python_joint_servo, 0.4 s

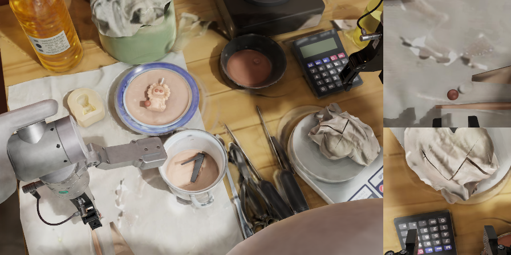R joints 130 55 -137 -90 7 -63 71, 404 -326 198, -6 0 -100, 4 100 0, 59. L joints -109 43 128 -112 -60 56 -31, 346 175 68, 0 0 -100, -99 -16 0, 23. Camera 102 55 810, 42 -11 -90, -25 -97 0
right.servo_j([2.266, 0.960, -2.383, -1.575, 0.130, -1.093, 1.244])
right.gripper.move(0.059)
left.servo_j([-1.910, 0.750, 2.236, -1.950, -1.040, 0.978, -0.536])
left.gripper.move(0.023)

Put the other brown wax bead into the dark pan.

right.gripper.move(0.060)
left.servo_j([-1.799, 0.716, 2.233, -1.903, -1.053, 0.950, -0.441])
left.gripper.move(0.024)
